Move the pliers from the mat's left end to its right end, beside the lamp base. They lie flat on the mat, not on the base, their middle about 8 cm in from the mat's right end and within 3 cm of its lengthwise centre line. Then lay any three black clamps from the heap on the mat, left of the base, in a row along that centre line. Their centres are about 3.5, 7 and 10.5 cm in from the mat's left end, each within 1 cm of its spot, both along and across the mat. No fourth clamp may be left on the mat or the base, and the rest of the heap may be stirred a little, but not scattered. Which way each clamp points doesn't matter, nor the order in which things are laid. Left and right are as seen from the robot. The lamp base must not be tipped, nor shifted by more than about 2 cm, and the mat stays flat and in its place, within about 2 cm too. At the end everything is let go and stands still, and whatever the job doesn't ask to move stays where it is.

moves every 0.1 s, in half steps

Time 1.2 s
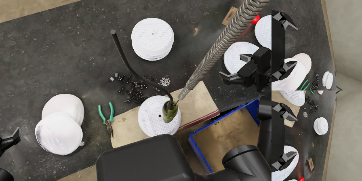C574 R588704336448558563577500564107e602694223 L384707279512559580599498486107e439701187

R494500501e500500502
R478502507502494502500e496504509
R452504514503486505500e490508518
R428504519505480507500e486512528
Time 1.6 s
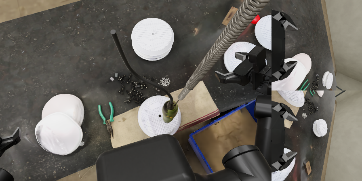C574 R582704338443556560573500568107e601695226 L384707279512559580599498486107e439701187

R405504524504474509500e482514537
R384502526506468510500e478514546
R364496524508464510500e472514553
R347492518510458508500e469514559
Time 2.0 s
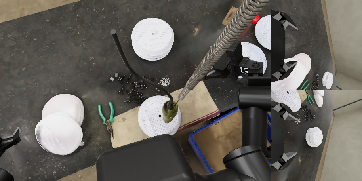C574 R562705342430551550559501581107e597697233 L384707279512559580599498486107e439701187

R330488510512452509500e463512566
R320484500513448507500e462508572
R313482486515444505500e459504575
R312478471518440502500e457500577
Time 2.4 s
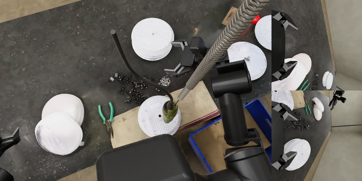C574 R522702340413543522521492597107e589698248 L384707279512559580599498486107e439701187

R316480454519438498500e454494578
R323482439520438494500e454488578
R336490425522436493500e455484576
R353500415525434489500e455478574
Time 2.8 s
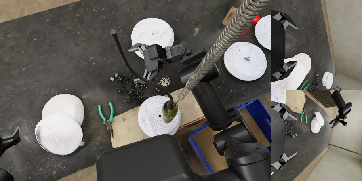C574 R488700327412546489477478595107e581696263 L384707279512559580599498486107e439701187

R373512409524436485500e456474572
R396522406525438481500e458468571
R420532409527438477500e461466565
R443544416528440475500e462462561
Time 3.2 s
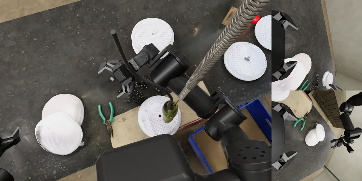C574 R469705308431562463436469570107e573690276 L384707279512559580599498486107e439701187

R463550426528444473500e465462556
R485556439526450473500e470462551
R500558453524454473500e474462545
R515560468524458473500e477462542
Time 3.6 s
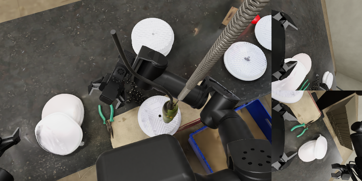C574 R467717297458580456411474538107e567683285 L384707279512559580599498486107e439701187

R523554480522462474500e480464537
R529548490520468476500e483468531
R529542498517474477500e485472523
R526532502514480483500e488478518
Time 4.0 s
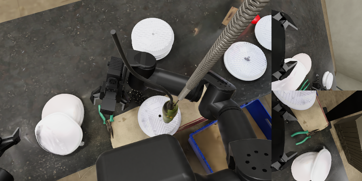C574 R473726295481590461402486515107e564677291 L384707279512559580599498486107e439701187

R520522504511486488500e493484513
R514514503506490491500e496490509
R507506504503496497500e497494503
hold
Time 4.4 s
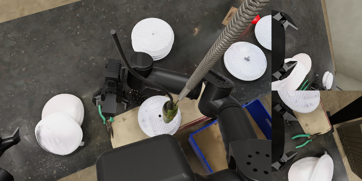C574 R475729295487592463401490509107e563675293 L384707279512559580599498486107e439701187

hold
hold
hold
R501504496500498500477
R500506492500498500477
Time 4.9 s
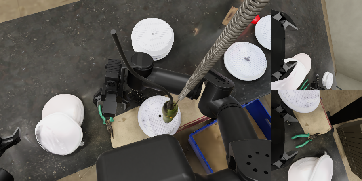C574 R475729295487592463401490509096e563675293 L384707279512559580599498486107e439701187

R501508488500498500460
R501510486500498500473e505482513
R503512488500498498461e504478517
R507510495503496497473
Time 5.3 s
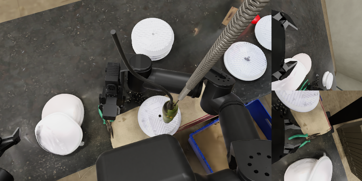C574 R475730293488592463401490508057e564673294 L384707279512559580599498486107e439701187

R500514490500498500469
R499520485500498500481
R499526485498498500489
R497526487e495496503
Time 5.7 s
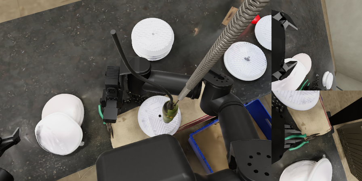C574 R475734290488592463401490506027e563674294 L384707279512559580599498486107e439701187

R500516492500500500474e499492506
R502504498502500498474
R502502500500500498484
R500502502500500498488
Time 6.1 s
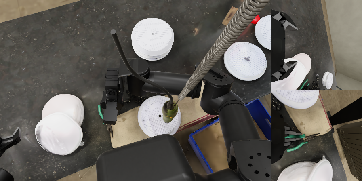C574 R475736290488592463401490506013e563673294 L384707279512559580599498486107e439701187

R500502500500500500488
R502502500500500500488
R503476503
R505452505
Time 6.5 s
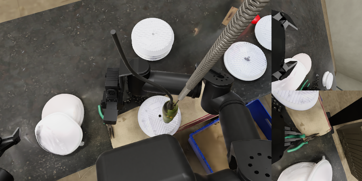C574 R476733290490592463401491506013e564672295 L384707279512559580599498486107e439701187

R517424526
R532410542
R550408562e550440533
R557412568e552432532
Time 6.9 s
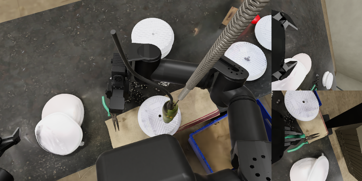C574 R483717297489592462401491506013e571665299 L384707279512559580599498486107e439701187

R565416576
R564416571
R535446545
R510478521e510476508
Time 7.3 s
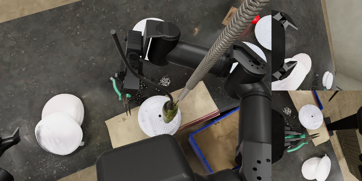C574 R493705308489592463401491506013e579657302 L384707279512559580599498486107e439701187

R498496500e501486506
R500496502
hold
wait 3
R509504506e508500500
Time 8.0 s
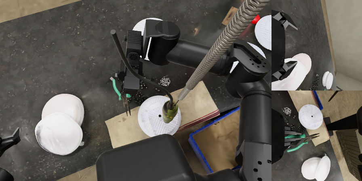C574 R493705308489592463401490506013e581655302 L384707279512559580599498486107e439701187

R537518518502502500490e530500492
R579540532504504501490e561500483
R621558539504504501490e588500472
R654566534e605494459
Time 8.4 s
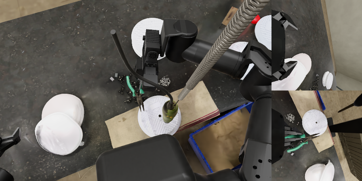C574 R506711313486593465401488506013e590655300 L384707279512559580599498486107e439701187

R679566523500506498490e613488449
R695562506500506498490e616480439
R698552486497504495490e607474433
R687538469495502495490e590470434
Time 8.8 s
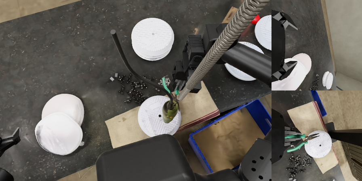C574 R547723315486593466401488508013e613650287 L384707279512559580599498486107e439701187

R660524461495502495490e575470439
R625514462495502495490e554474450
R575508473e531482470
R532506486e513492488
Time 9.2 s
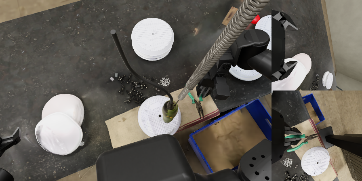C574 R568725309488592464401490509013e623646279 L384707279512559580599498486107e439701187

R509502496
hold
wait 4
R502520498
R503538497
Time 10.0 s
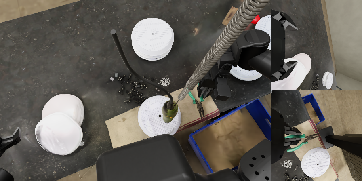C574 R569727309488593464401490509013e623646279 L384707279512559580599498486107e439701187

R502550492
R500550490
R500530492498500500514
R499512496498500500512
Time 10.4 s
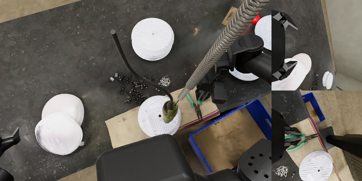C574 R569735308488592464401491509014e622649279 L384707279512559580599498486107e439701187

R498502500500500500510
hold
hold
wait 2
R504478509500500500505
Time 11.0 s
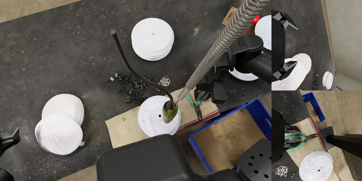C574 R569735308488592464401491509024e621649280 L384707279512559580599498486107e439701187

R506456518500500500505
R518434539502500500512
R528424549502500500510
R536420559502502500515
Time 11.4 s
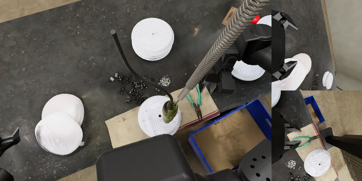C574 R572723313488592463401491508035e622646280 L384707279512559580599498486107e439701187

R538422561502500500510
R522454540502500500507
R505486515
hold
